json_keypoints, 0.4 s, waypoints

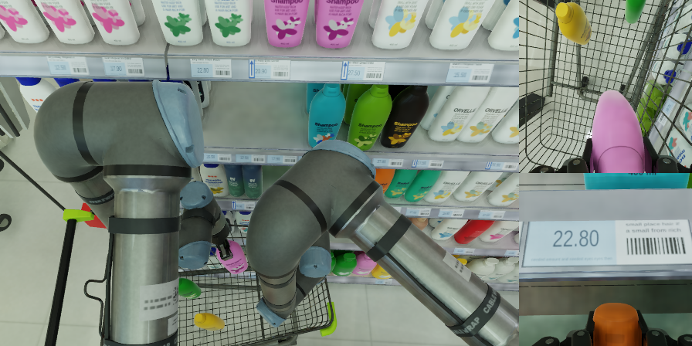R 633 -97 -101, 100 -1 -7, -1 -100 0, 36. L 433 144 -301, -7 -15 -99, 93 36 -12, 44. Camera 72 1 749, 52 5 -85, 5 -100 -2
{"right": {"points": [512.8, -96.6, -92.4, 632.8, -69.4, -100.4, 632.4, -125.4, -100.6]}, "left": {"points": [442.3, 162.4, -182.7, 463.0, 155.5, -305.0, 403.8, 132.7, -297.0]}}

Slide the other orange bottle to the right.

{"right": {"points": [512.8, -115.8, -80.7, 632.6, -106.4, -88.9, 632.4, -126.9, -89.0]}, "left": {"points": [459.6, 165.0, -149.6, 457.1, 153.9, -269.7, 435.9, 141.8, -265.7]}}
